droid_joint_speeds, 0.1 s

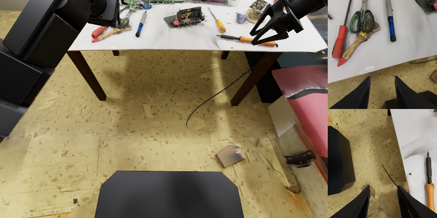R joints -60 42 44 -70 -86 60 87, 615 -241 102, 10 52 -85, 98 -20 -1, 42. L joints 53 -29 -40 94 41 27 -89, 671 187 103, 52 -11 -85, -22 -98 0, 38. Torso joints 220. Base. Camera 215 24 365, 50 0 -87, 1 -100 0

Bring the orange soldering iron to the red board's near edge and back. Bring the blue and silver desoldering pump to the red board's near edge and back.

[0.00, 0.00, 0.00, 0.00, 0.00, 0.00, 0.00, 0.58, 0.00, 0.00, 0.00, 0.00, 0.00, 0.00, 0.00, 0.62, 0.000, 0.048, -0.010, 0.00]
